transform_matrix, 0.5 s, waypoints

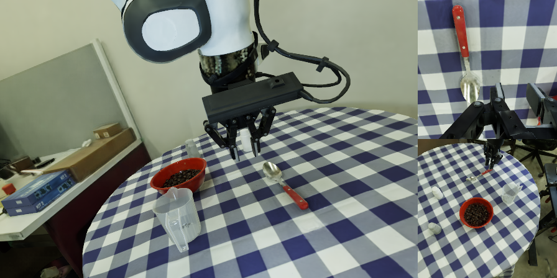R 548 -148 121, 19 21 -96, -57 82 6, 35. Camera 127 -376 326, 77 56 -31, 47 -83 -31
matrix: -0.799 -0.571 0.190 0.548 -0.535 0.818 0.208 -0.148 -0.274 0.065 -0.959 0.121; gripper: 0.035

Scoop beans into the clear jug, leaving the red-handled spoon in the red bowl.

matrix: -0.732 -0.639 0.236 0.585 -0.606 0.770 0.200 -0.198 -0.310 0.004 -0.951 0.048; gripper: 0.036
